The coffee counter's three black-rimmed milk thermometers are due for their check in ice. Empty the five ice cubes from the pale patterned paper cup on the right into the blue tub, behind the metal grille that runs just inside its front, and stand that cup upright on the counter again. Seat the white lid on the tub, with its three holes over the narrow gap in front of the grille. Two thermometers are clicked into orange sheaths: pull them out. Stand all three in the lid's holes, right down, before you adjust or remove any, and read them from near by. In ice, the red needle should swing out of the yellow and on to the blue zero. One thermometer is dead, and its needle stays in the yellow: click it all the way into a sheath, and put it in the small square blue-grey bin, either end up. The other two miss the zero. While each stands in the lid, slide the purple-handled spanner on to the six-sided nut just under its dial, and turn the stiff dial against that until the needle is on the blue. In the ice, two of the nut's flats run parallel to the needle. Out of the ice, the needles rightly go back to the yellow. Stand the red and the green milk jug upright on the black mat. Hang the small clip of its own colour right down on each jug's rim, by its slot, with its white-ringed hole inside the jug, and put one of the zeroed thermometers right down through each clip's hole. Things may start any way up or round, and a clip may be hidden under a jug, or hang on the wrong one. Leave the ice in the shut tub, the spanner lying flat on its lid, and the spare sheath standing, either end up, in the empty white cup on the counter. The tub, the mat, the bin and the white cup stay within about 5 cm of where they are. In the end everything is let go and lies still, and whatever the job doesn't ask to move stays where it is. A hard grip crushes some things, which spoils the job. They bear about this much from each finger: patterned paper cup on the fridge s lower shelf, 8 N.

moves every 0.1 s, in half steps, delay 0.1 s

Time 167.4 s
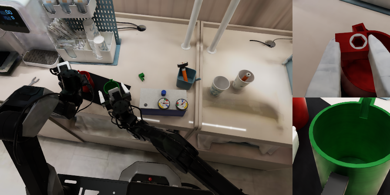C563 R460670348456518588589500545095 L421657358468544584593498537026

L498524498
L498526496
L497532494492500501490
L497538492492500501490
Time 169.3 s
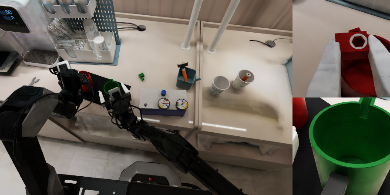C563 R460670348456518588589500545095 L421656358468543584593498537026

hold
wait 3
L500506500496500500490
L500512498490500499490
L500510496492500499490
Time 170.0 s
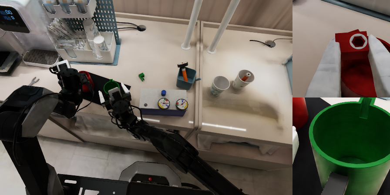C563 R460670348456518588589500545095 L421657358468545583593498537026

hold
L498506498
L498514498
L498518498
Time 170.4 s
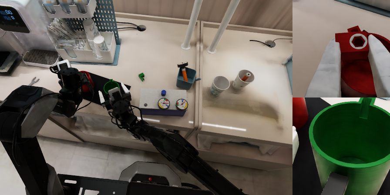C563 R460670348456518588589500545095 L421656358468545584593498536026

L498524496
L498528496
L498522498
L498522498
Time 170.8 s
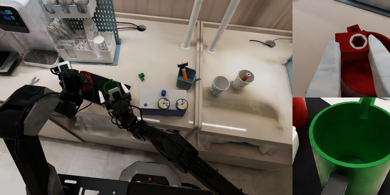C563 R460670348456518588589500545095 L421658359469544584593497536026

L498526496
L497524494
L497526494
L498524496
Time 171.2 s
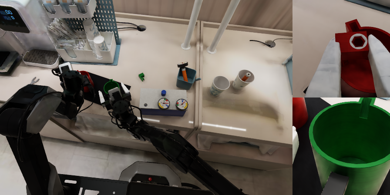C563 R460670348456518588589500545095 L421660359469545584593497536026

L498522496
L498524496
L498524496
L498522496
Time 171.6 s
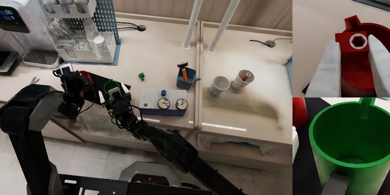C563 R460670348456518588589500545095 L421662359469544584593497536026

L497518494
L498512496
L498512496
L498512496
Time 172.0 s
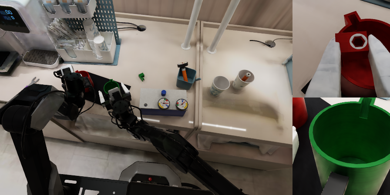C563 R460670348456518588589500545095 L421663359469545584593497536026

L498510496
L498508496
L498508496
L498508496
L500506498
L500506498
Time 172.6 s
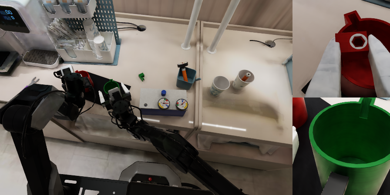C563 R460670348456518588589500545095 L421664359468545584593497536026

L500506498
L500506498
L500506498
L500506498
L500506498
L500506498
L500504498
L500500500
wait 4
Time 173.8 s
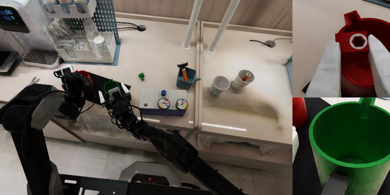C563 R460670348456518588589500545095 L421664359468545584593498537026

L500486500
L500472500502500500490
L500460502
L500448504506500499490
L503440508508500499490
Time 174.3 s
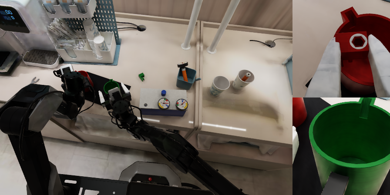C563 R460670348456518588589500545095 L421664357468550581593501537026

L503432512512500499490
L503440514514500499490
L503454512514502499490
L503464510512502499490
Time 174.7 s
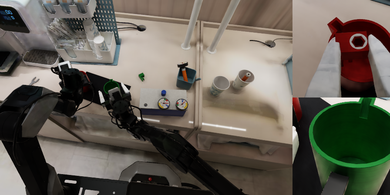C563 R460670348456518588589500545095 L421659357468549581593501537026

L501466510512500499490
L501466510512500499490
L501466510512500499490
L501474506508500499490
L500484504
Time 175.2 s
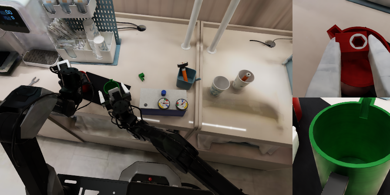C563 R460670348456518588589500545095 L421656358468547582593499537026

L500492504
L500496502
hold
hold
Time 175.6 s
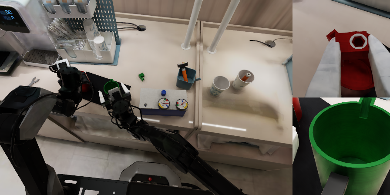C563 R460670348456518588589500545095 L421655358468546583593498537026

L501500494
L501502488
L501502490
L503506490
L505506487
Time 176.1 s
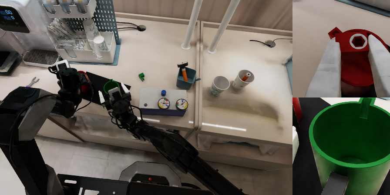C563 R460670348456518588589500545095 L421655357468546583593498537026

L502506484
L504506483
L503502490
L504502496
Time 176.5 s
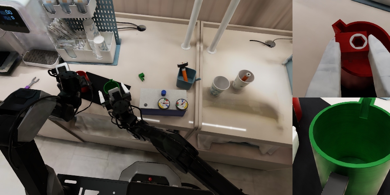C563 R460670348456518588589500545095 L421656354468546583593498537026

hold
hold
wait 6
L502500496
L501502490
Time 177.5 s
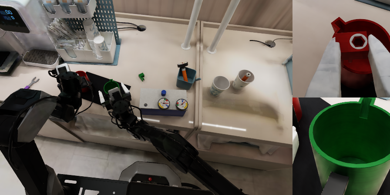C563 R460670348456518588589500545095 L421656354468546583593498537026

L500502486
L498500484
L498500484
L500500486
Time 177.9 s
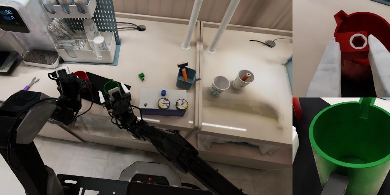C563 R460670348456518588589500545095 L421657351468546583593498537026

L501500492
hold
hold
hold
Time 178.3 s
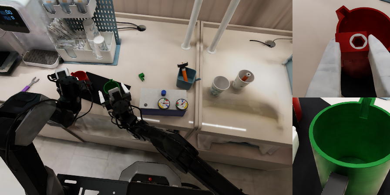C563 R460670348456518588589500545095 L421657350468546583593498537026

L499500494
L501502488500500498490
L500502486
L500502486
L502500486
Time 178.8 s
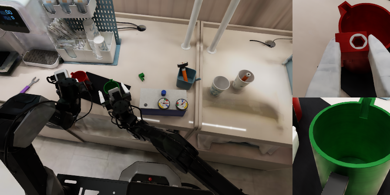C563 R460670348456518588589500545095 L421657347468546583593497537026

L502502486
L501500492
hold
L500506500
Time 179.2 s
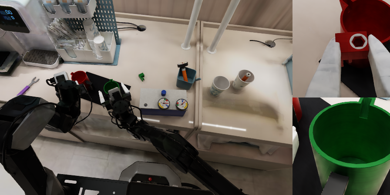C563 R460670348456518588589500545095 L421657346468546583593497537026

L500512500
L500516500
L500522498
L500522498
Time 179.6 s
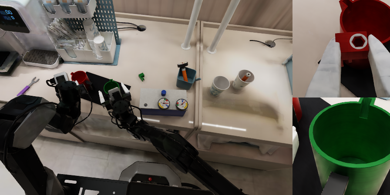C563 R460670348456518588589500545095 L421658346468545584593497537026

L500518498
L500518500
L500520500
L500518500
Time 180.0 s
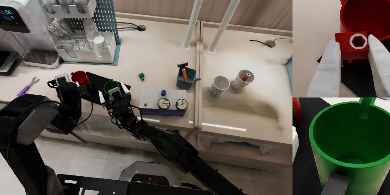C563 R460670348456518588589500545095 L421660346468545584593497537026

L500520498
L500518500
L500518498
L500520498
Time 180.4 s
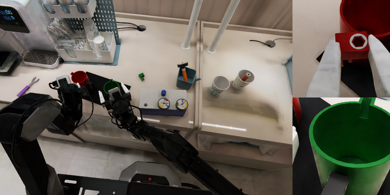C563 R460670348456518588589500545095 L421663346468545583593497537026

L500520500
L500518498
L500512498
L500506500
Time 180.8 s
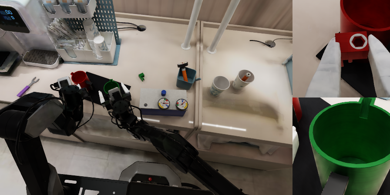C563 R460670348456518588589500545095 L421664345468545583593497537026

L500506500
L500506500
L500506500
L500506500
hold
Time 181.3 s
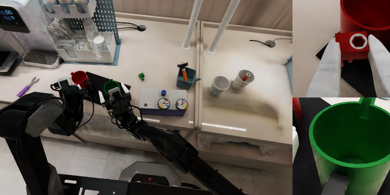C563 R460670348456518588589500545095 L421665345468545583593497537026

hold
hold
hold
R512492477 L500478500500500498490
R523482455 L498456502
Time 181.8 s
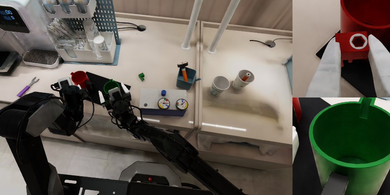C563 R461670347456519588589500545095 L421666345468548582593498537026

R525460449 L497440506
R519438452 L499440508506500499490
R518442464 L496460504
R529448471498502500500 L491470513502498500490
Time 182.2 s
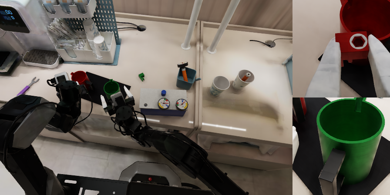C563 R465662339456519588589500545095 L422658345469547582593497537026

R543450473 L488478521502494500490
R546456475498504498500 L486482524502494500490
R554460482498506500500 L487488528502494500490
R565468485496506500500 L483492530500492500490
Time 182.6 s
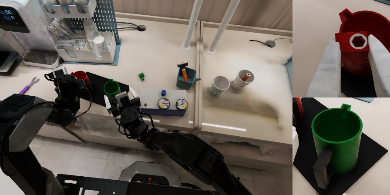C563 R473653333457520588590500543095 L420653350466546582592497539026

R573476486494506499500 L483498530500492502490
R554484494496506498500 L486498522500494502490
R553482492 L490502515
R561480487496504498500 L490502515500496500490
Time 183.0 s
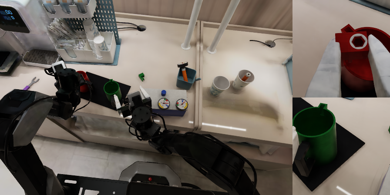C563 R484649331460523589591501541095 L418653354463546581590497542026

R573480484494506497500 L488504517500494500490
R549476493 L489504511
R547480491496504500500 L492508505
R559484488494504499500 L494512501
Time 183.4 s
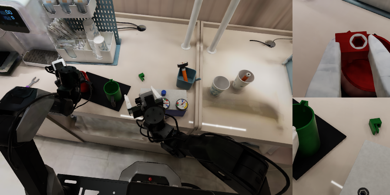C563 R495645329463526589592501538095 L417654357462546580590497544026

R575482486494506497500 L496514498
R551480490 L496510498
R549484489496504498500 L496506498
R561486485494506499500 L496500498
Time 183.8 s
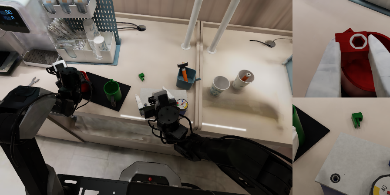C563 R506642326466530589593501535095 L417656357462546580590497544026

R575478486496508498500 L496500498
R549478493 L496500500
R549484491496504498500 L496500500
R561486485494504497500 L496500500
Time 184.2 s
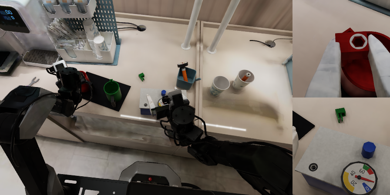C563 R517639324469532589595501532095 L417656357462546580590497545026

R575476486494506499500
R549478491
R549484491498506498500
R561486485496506496500
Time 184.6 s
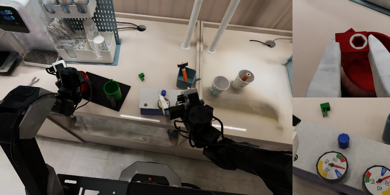C563 R528635322473535589596501529095 L417656357461546580589497545026

R575478484496506498500
R551478490
R551484490496504498500
R561486487494504497500
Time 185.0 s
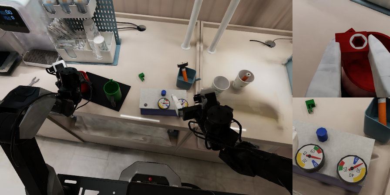C563 R539632320475538589596501527095 L417656357461546580589497545026

R571476486496508498500
R549478491500506500500
R539486492498504498500
R537490492
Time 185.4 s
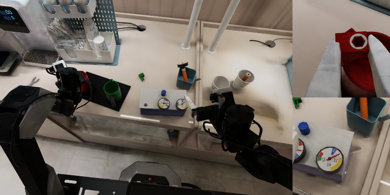C563 R549628318478540589597501523095 L417656357461546580589497545026

R537488492498504498500
R532484495
R524490495
R520490498498502500500
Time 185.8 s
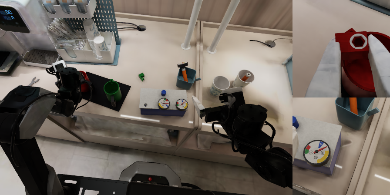C563 R555626316480542589598500522095 L417656357461546580589497545026

R516492496
R516490498
R516492496
R518492498500502498500
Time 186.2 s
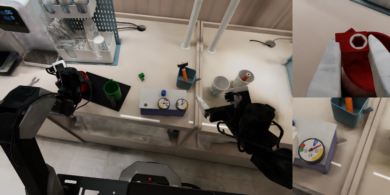C563 R558625316481543588598501521095 L417656357461546580589497545026

R512494497
R504496500
hold
hold
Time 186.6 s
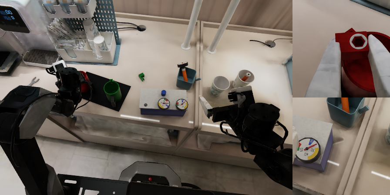C563 R559625316481543588598500520095 L417656357461546580589497545026

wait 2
L500500498498500504490
L500500498497500508490
L502500500495502511490
L502500500497502508490
